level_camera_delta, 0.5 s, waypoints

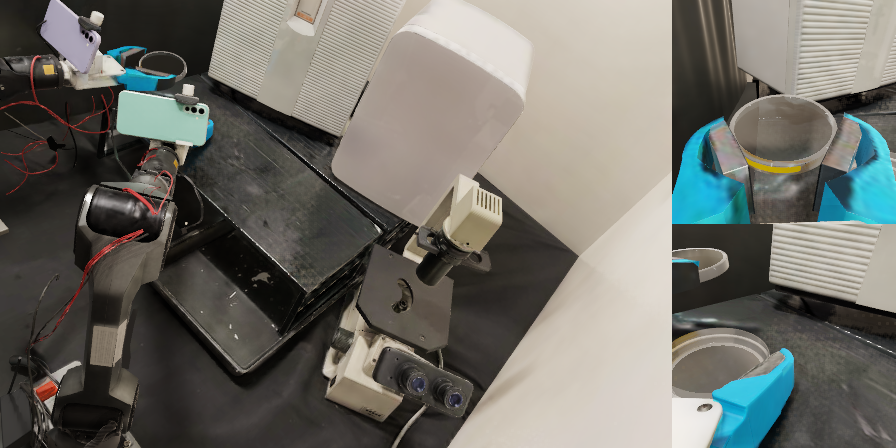R -99 677 896, -1 21 98, 100 0 1, 105. L -174 614 964, 70 7 71, 71 0 -70, 89. Camera 859, 24 67 70, 94 -34 0

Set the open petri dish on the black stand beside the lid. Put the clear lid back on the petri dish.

R500499500500499500502 L499497501501500500494
